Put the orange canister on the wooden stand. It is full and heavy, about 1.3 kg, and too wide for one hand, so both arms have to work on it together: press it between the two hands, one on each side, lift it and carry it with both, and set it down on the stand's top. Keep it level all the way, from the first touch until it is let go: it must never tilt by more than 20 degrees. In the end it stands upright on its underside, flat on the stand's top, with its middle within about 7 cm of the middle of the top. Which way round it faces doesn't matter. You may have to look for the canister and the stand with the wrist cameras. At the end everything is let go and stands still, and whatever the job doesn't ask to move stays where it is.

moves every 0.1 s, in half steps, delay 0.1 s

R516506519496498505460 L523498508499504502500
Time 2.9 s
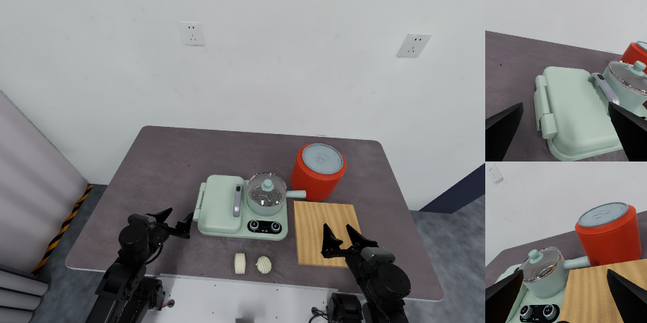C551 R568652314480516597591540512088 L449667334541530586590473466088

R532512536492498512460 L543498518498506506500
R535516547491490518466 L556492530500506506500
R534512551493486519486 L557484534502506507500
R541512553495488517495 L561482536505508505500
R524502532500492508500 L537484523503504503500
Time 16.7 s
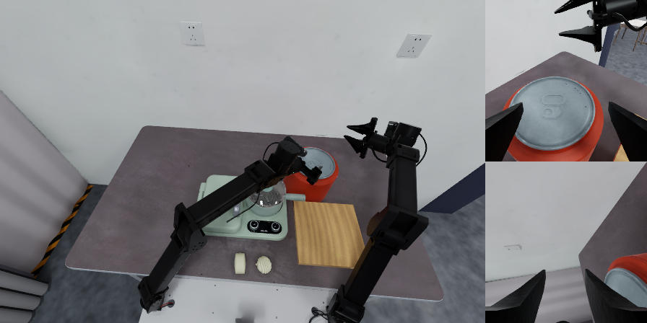C551 R600639405435522573511597480041 L562647376577536553557501418088

R508504502
R506504502
hold
hold
hold
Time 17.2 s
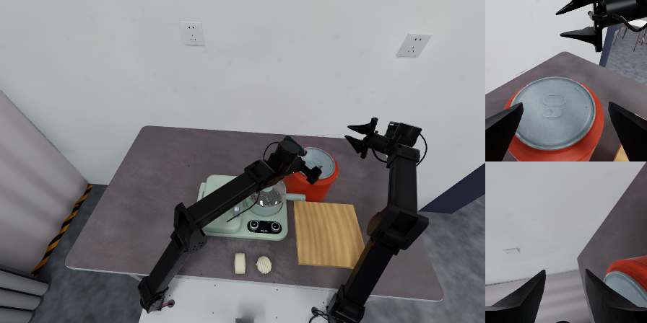C551 R601640406436522574511597480041 L562647376577536553557501418088

hold
hold
hold
R499524504500498500515 L490516497496500505500
R500550506500496500515 L481532493493498510500
R500570508499494502509 L472542490489498516500
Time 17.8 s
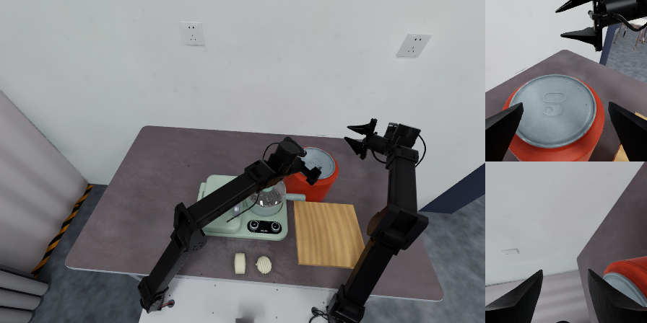C551 R602646407436523573510597478055 L560652376574541552557501418088

R498574508499492502500 L470540490489498518500
R498574508502492501500 L468540489489500518500
R498548506502494501500 L477530492492500512500
R498546506504494501500 L478530490492500514500
R498556508502492501500 L477534487489500516500
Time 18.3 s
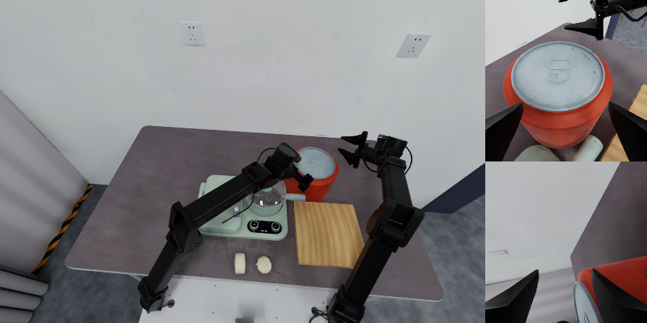C551 R602660408433523571510597478056 L555659374569553550558501419088

R498570508502492501500 L470540488489500518500
R497554503500494500500 L477532492492500512500
R497540503502494501500 L481526493495500511500
R496534505504492501500 L484520491495500509500
R497540503502494501500 L484518491495500509500
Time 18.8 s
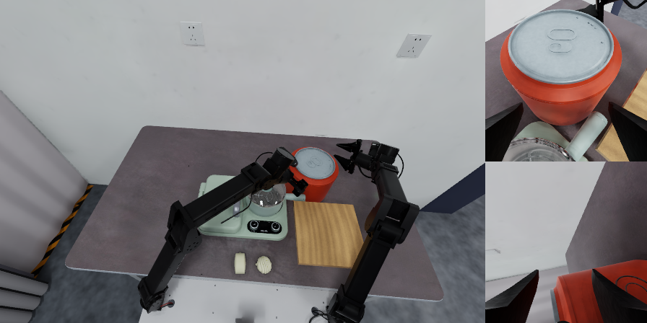C551 R602673410431523568510597477056 L550668372562563546559501419088

R498534501 L485516494495502509500
R496520501502496501500 L487512494496502507500
R495518503 L489510495496502505500
R496518501 L493506496
R496516501502494501500 L493508494499500504500
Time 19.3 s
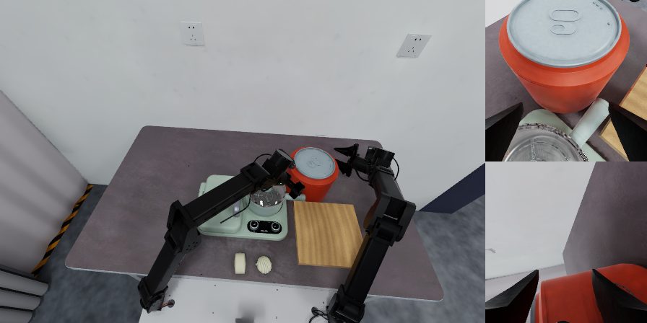C551 R602679411430523568510597477056 L547671372559568544559501419088

R496516501502494501500 L493506496499500504500
R494516500 L495504495499502504500
R494510498 L495504495
R496504499 L497502495
R496502499
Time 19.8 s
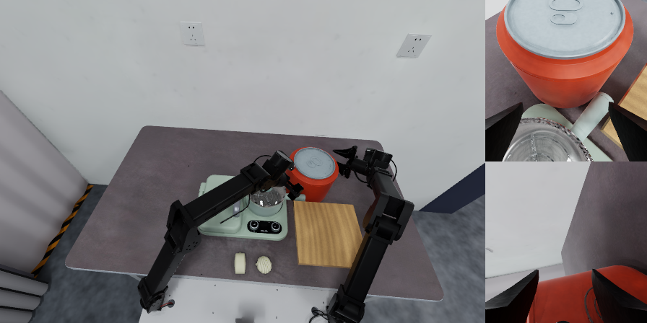C551 R602682411429523567510597477056 L546673371557570543559502419088

R494502498 L499494498
R494500498 L501494498
R496498499 L501494498
R496500499 L501494498
L501496498
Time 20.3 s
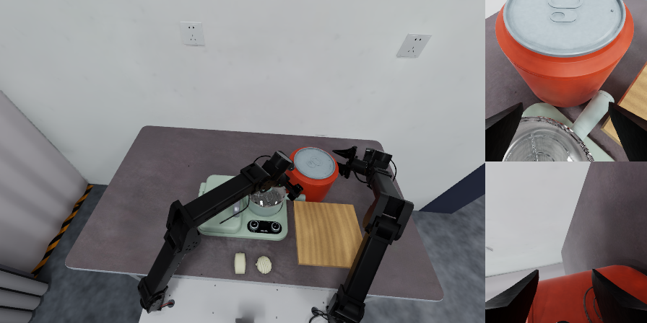C551 R602682411429522566510597478056 L546673371557570543559502419088

hold
hold
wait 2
R486506504 L510512509
R473514507 L520522516
R463518506 L530534525
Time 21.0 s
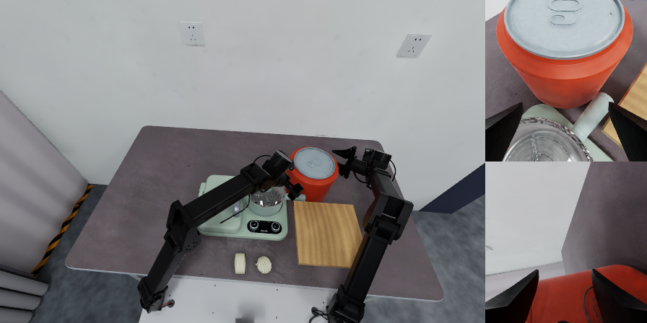C551 R600684411428522566510597478056 L548673372558569544558502419088

R461512506 L530536525
R476500506 L520526516
R485492502 L516520511
R490494497 L516516511
R485492494502500501500 L512514508
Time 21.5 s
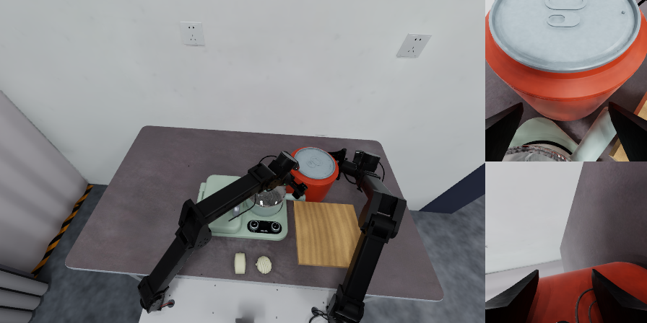C551 R592687411428522565510597478056 L553678377558569544558502419088

R485488496501496502500 L505512504
R485488494501494504500 L504508501
R481486493501494504500 L504504501
R477486492500492506500 L505504504
R477484492500492506500 L505498504
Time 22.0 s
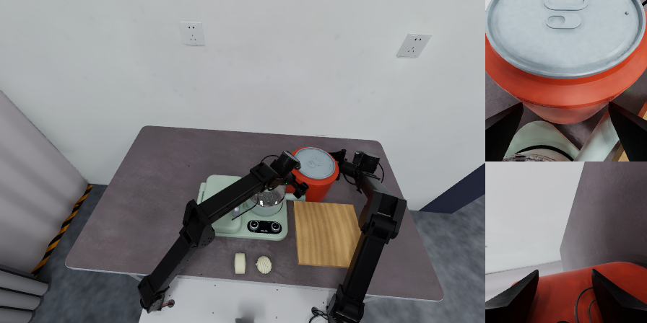C551 R592687411428522566510597479056 L554679377557570543559502419088

R477482492498492506500 L504492501
R477482492498492506500 L504488501
R477482492498492506500 L504492501
R477482492501492504500 L504498501
R477482492501492504500 L504502501
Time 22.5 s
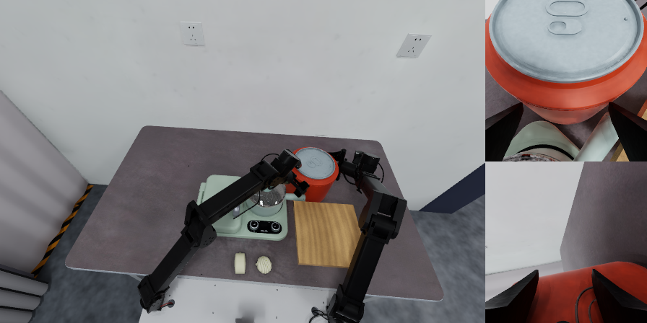C551 R592687411428522566510597478056 L554677377557570543559503419088

R477482492501492504500 L506502502
R479482492501490504500 L506502502
R479484492500490506500 L504502501
R479488492500492506500 L506500502
R481488493500492506500 L506500502
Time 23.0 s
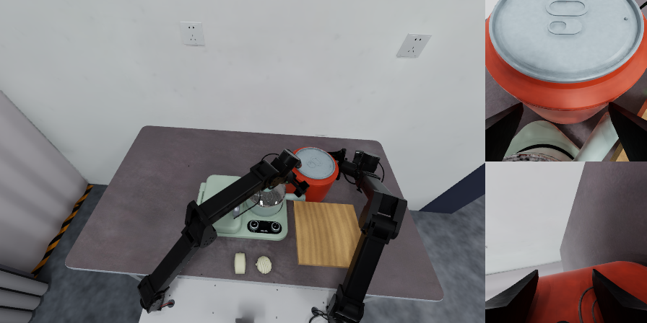C551 R592686411428522566510597478057 L554677377557570543559503419088

R481488493501492504500 L503500503
R479488492501490504500 L503500503
R481490493500492506500 L504500501
R481490493500492506500 L504500501
R481490493501492504500 L503500503
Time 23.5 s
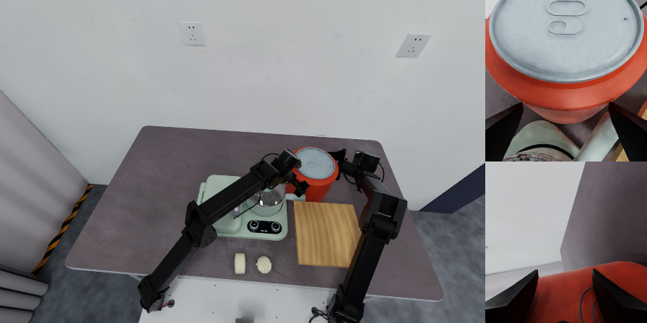C551 R592686411429522566510597478057 L554677377557570543559503419088

R481490493501490504500 L503500503
R481490493501490504500 L504500501
R481490493501492504500 L504500501
R481490493501492504500 L503500503
R481490493501492504500 L504500501
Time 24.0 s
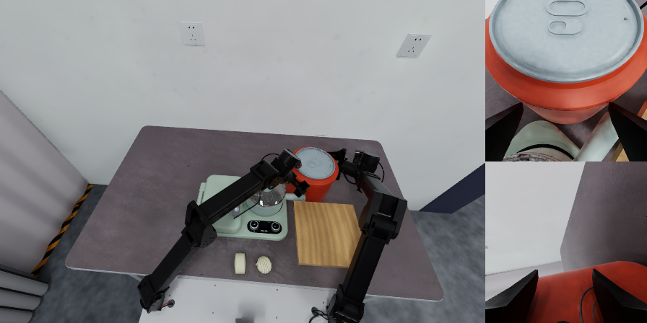C551 R592686411428522566510597478057 L554677377557570543559503419088

R459484482501480511500 L514482510507500490500
R437478472504470516500 L524464519513500483500
R424472467505464518500 L531450523517500478500
R412468459505456520500 L536438529520500472500
R412464457505456520500 L538430529523500471500
R413458455507454521500 L539422532523500469500
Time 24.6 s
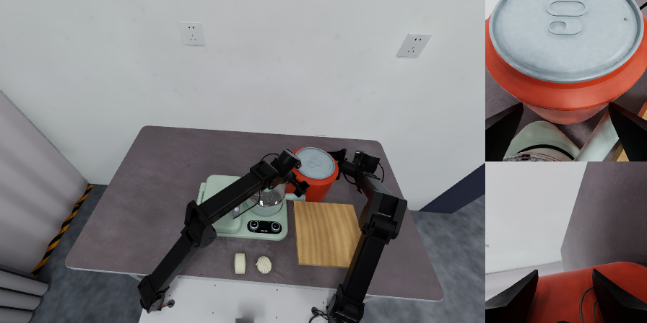C551 R592686411428521566510597480057 L553677377557570543559503419088

R415438456507456521500 L540406530529500464500
R414420458507456521500 L537388531532500459500
R416396458507456521500 L535368531536500454500
R418376461507456521500 L536352529539500451500
R419368461509456519500 L534350526539502451500
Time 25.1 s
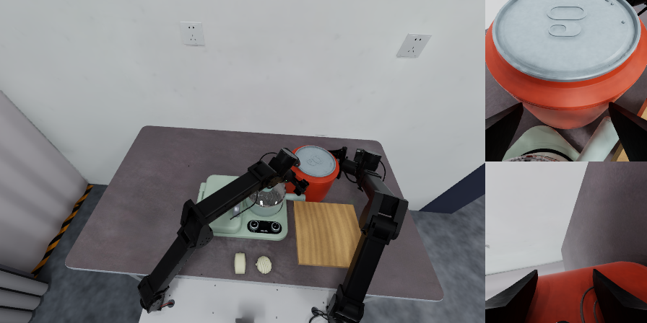C551 R593678411428522566510597478058 L554669379564561547559502419089

R419372457509458519500 L529356523538502452500
R419380455509458519500 L526366520535502456500
R419380455509458519500 L524368517535500458500
R419376455511458520500 L523372515533500457500
R420376453511458520500 L522376510532500459500
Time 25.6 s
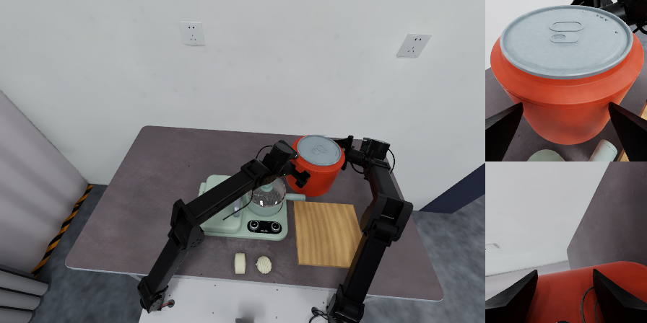C551 R593666412429523567510597478058 L554657380571547552558502419089

R420378453511458520500 L521382508530500460500
R418378450512456518500 L518388503527500464500
R419378446514456518500 L515394500526500466500
R417382446514456518500 L514402496523500469500
R419390442514456518500 L513414491521500470500
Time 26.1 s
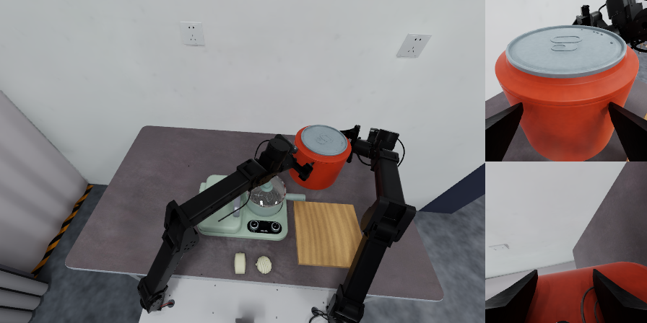C551 R594653412430523567509597476058 L556643380577529557559502419089

R420384438516456517500 L512416487520500472500
R421390432516458517500 L511424482520502474500
R423388427519458516500 L508428477517504476500
R421398432519458516500 L509440484516502481500
R423402427519458516500 L506446479513504483500
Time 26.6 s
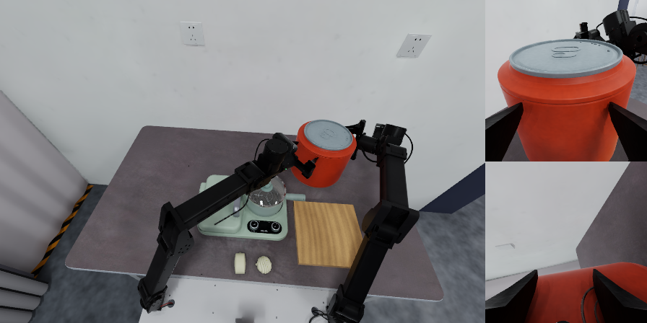C551 R595646409430524568508596474058 L556635377579518558559502419089

R425402419521460514500 L506452472513504485500
R427402405521462514500 L504450464513508485500
R427406420521462514500 L505458474512506487500
R425410419523462513500 L503462474510508488500
R426418407522466512500 L501470467509510490500
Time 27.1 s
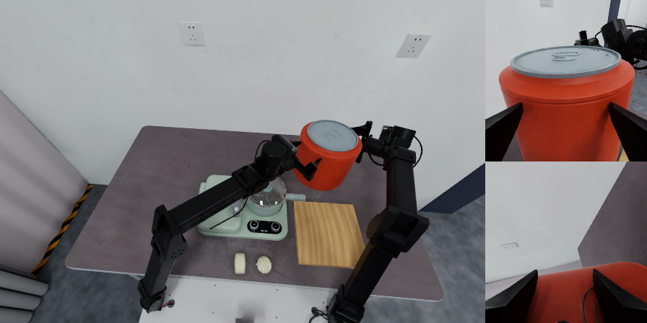C551 R596642401432524569506596473058 L556631372583512555555502417089

R432420394522470512500 L502470457507514490500
R435418391524474511500 L503468451509518490500
R435422389525476509500 L503474451508518492500
R437428389526478505500 L504482449506520493500
R440434388524478504500 L506484448506522493500
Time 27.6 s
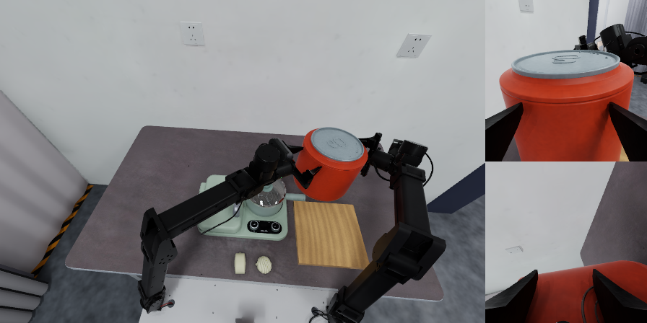C551 R598641384441524577501596471058 L555629361590510542542501409089

R436434410524474504500 L507484460506516493500
R435438411524474504500 L507486458508516494500
R437442404524478504500 L510488451507520496500
R439442404522478504500 L510488449505520495500
R439442406524478503500 L511488447508520494500
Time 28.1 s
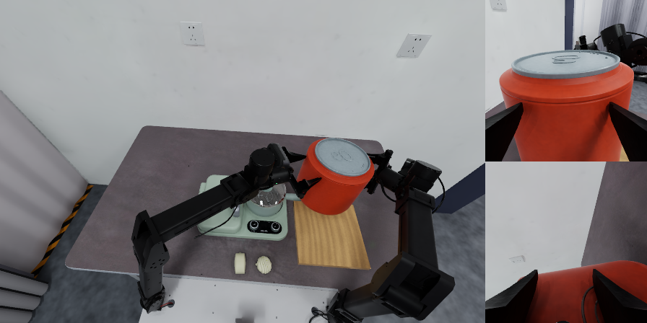C551 R601642368454524585497596471058 L555630353596510528528501404089

R441448405522478502500 L514492444507522496500
R442450411522478502500 L515492446505520495500
R442452411523478500500 L514494442505520495500
R442456409523480500500 L515498438505522495500
R442454416523478500500 L517496440505520495500
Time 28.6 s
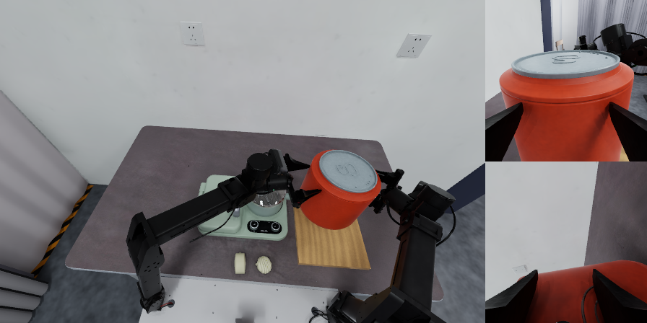C551 R604644350469524592493596472058 L555632342599509511511501401089

R442458417523478500500 L517500438505518495500
R442464416523478500500 L517506432505518495500
R443464422523474500500 L516506434505516495500
R441470430525470501500 L516512436505516495500
R440480431527470501500 L514520435505514495500
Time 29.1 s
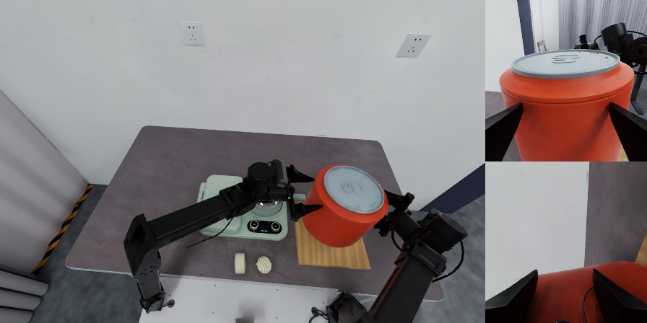C551 R606647336481524595491596474058 L556637333600508501501501400089

R440486446526470503500 L514526444505512495500
R440486461524468503500 L513524454505508495500
R438480477524464503500 L512516464505506495500
R438478483524462503500 L510514470505506495500
R443472490522466502500 L509518474502504501500
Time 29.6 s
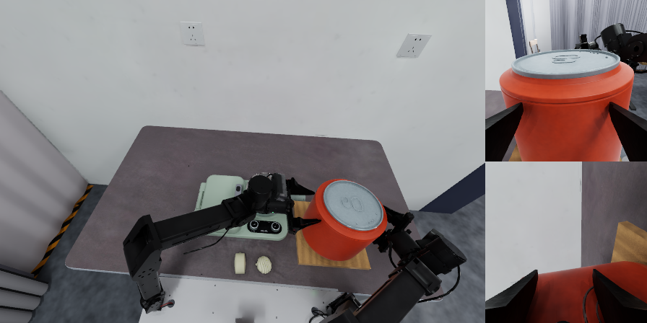C551 R606654329484522596492597476057 L557645328600507497497503400089

R450478492518470503500 L509528474496504507500
R462488494512480503500 L510532480493502509500
R476498496508486502500 L508534486493502509500
R491504495504494499500 L508530488493502509500
R503506497501500498500 L507526490491500510500
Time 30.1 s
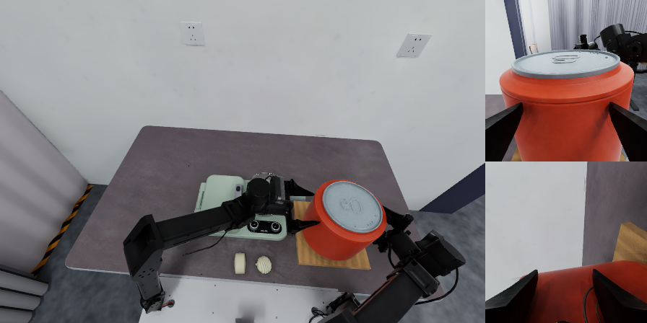C551 R606655329484520597494597479057 L557646328600505497496506400089

R511510497497504497500 L505524491491500510500
R513510497496506499500 L504524493491500510500
R520506495496506499500 L500520492491500510500
R524504494496506499500 L498516493491498510500
R527500493497506497500 L495514495492498508500
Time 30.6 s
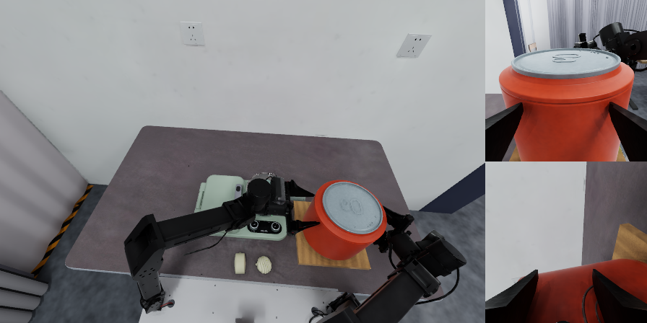C551 R607655329482521596492597478057 L557647328600507496496504400088

R531500492497508495500 L493508494494500507500
R533500493498510493500 L491504495496500507500
R540504492496512491500 L489504495496500507500
R541508495494514490500 L491504495496500507500
R537512496493516490500 L493504496496500505500
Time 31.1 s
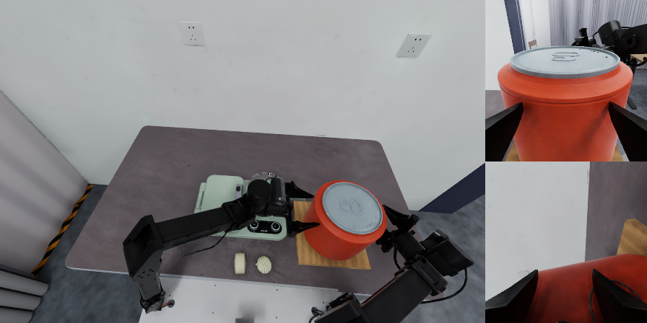C551 R607653328477518596491597480057 L556647327600508497497503400088

R535514495493518490500 L494506498496500505500
R535512495493518490500 L494506498496500505500
R536514498493518490500 L494504498496500505500
R536514498493518490500 L494504498
R530512498494514492500 L496502501
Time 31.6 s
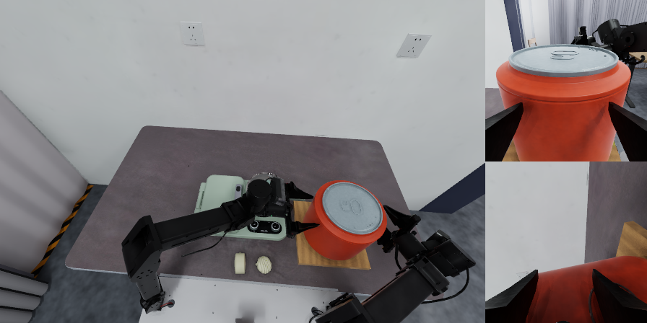C551 R609653328481520596493597479057 L556648327599510497496502400088

R519510497495510495500
R513506499497506497500
R506502500
hold
hold
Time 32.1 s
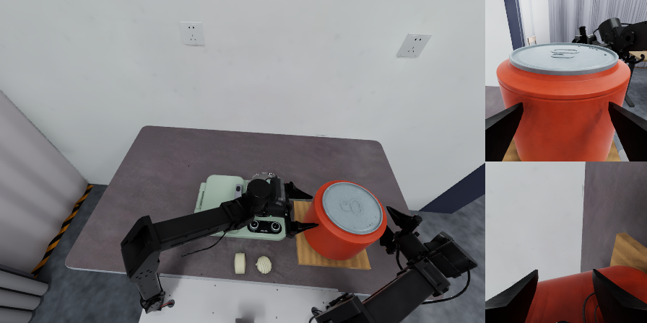C551 R611654328485522596494597477057 L556648327599510497497501400088

hold
hold
R515500492500506500531 L482498499
R528500481500514500531 L465496501
R533502478500516500519 L456490502
R529502479500514500500 L460492501
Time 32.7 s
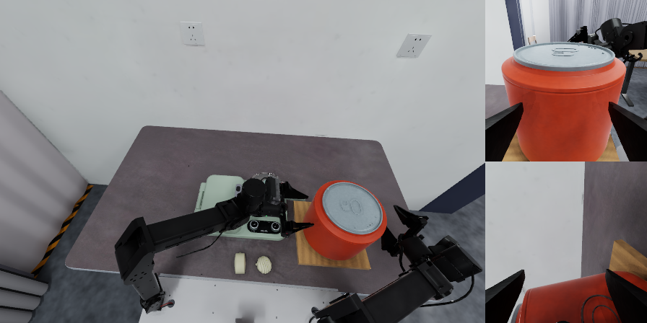C551 R616654325493522597493597478087 L550647327599510497497501400088

R524502482499512502500 L467496499
R516502486499508502500 L475498499
R513502491499506502500 L481498501
R510500493500506500500 L484498500
R510500493 L485498500
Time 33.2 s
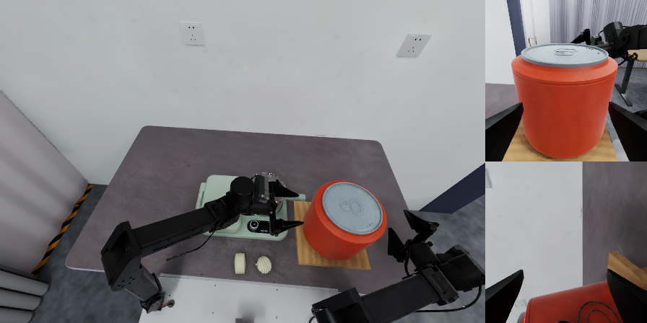C551 R620654322500522597491597478088 L544646328599510497497500400088

R512500493501506502500 L485498500
R510500493501506502500 L485498500
R510500493 L485498500
R505502495 L492498500
hold
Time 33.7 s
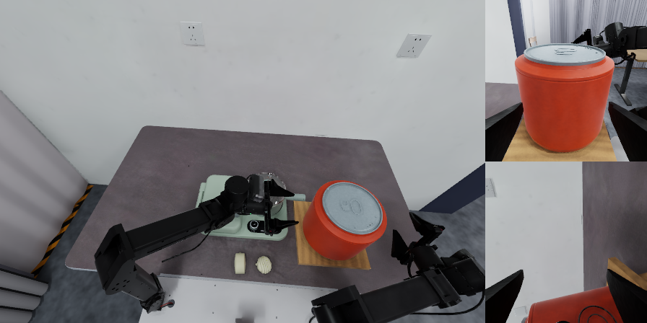C551 R623655321505522597490597478088 L540645328599510497497500400088

hold
hold
hold
hold
hold
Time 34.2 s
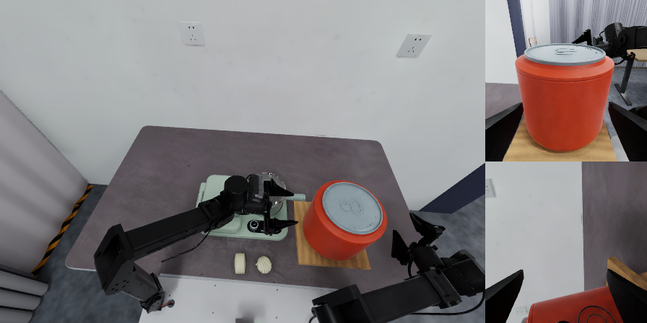C551 R623654321504522598490597479088 L540645328599510497497501400088

hold
hold
hold
hold
hold
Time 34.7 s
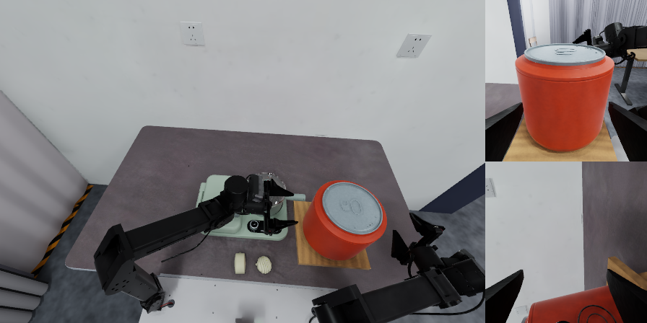C551 R623654321504522598490597479088 L540645328599510497497501400088

hold
hold
hold
hold
hold
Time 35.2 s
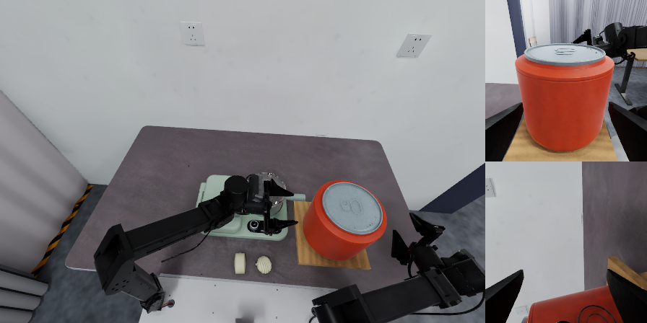C551 R623654321504522598490597479088 L540645328599510497497501400088

hold
hold
hold
hold
hold
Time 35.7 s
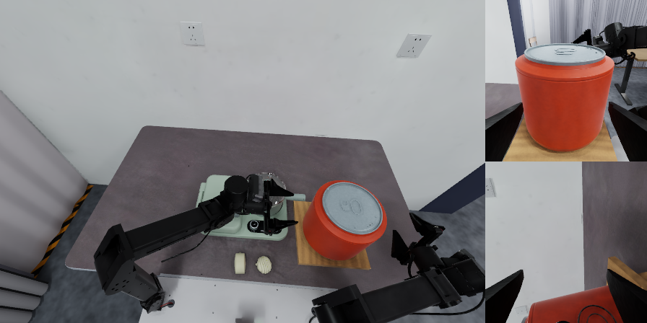C551 R623654321504522598490597479088 L540645328599510497497501400088

done
